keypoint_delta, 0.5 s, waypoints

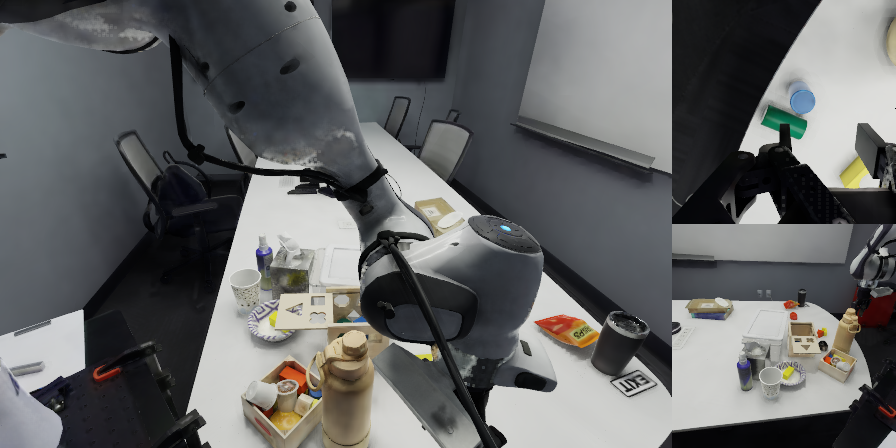R 155 494 279, -3 100 0, -51 -1 86, 51. Camera 666, 0 46 89, 100 0 0

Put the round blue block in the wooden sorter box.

R502524492510500498504501505
